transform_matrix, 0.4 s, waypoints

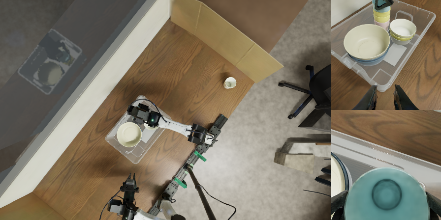R 502 -93 167, 53 18 -83, 31 -95 0, 77. L 281 208 260, 48 -73 -49, -83 -55 1, 20. Camera 307 -146 1443, 5 -6 -100, -79 -61 0
right matrix: 0.787 0.309 0.535 0.502 0.254 -0.951 0.176 -0.093 0.563 -0.003 -0.826 0.167; gripper: 0.077
left matrix: 0.281 -0.833 0.477 0.281 -0.407 -0.554 -0.727 0.208 0.869 0.011 -0.495 0.260; gripper: 0.020

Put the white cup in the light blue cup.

right matrix: 0.794 0.305 0.526 0.502 0.252 -0.952 0.172 -0.094 0.554 -0.004 -0.833 0.167; gripper: 0.090
left matrix: 0.280 -0.835 0.473 0.281 -0.406 -0.550 -0.730 0.207 0.870 0.013 -0.493 0.261
